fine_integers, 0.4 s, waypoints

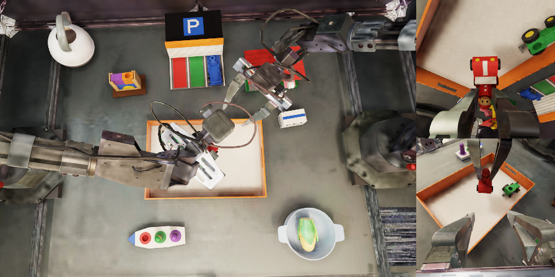R 84 -81 123, -55 64 -54, 69 71 14, 55. L 5 -8 106, 32 -35 -88, 76 65 1, 17. Camera -108 -17 725, 22 1 -98, -4 -100 -2
8395,-8096,12271,-7431,-20699,-5945,5529,495,-780,10609,11164,24348,-2631,1691

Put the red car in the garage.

6039,-1514,14119,-7907,-19956,-5322,5600,-1237,5403,12495,10600,24362,-2671,304
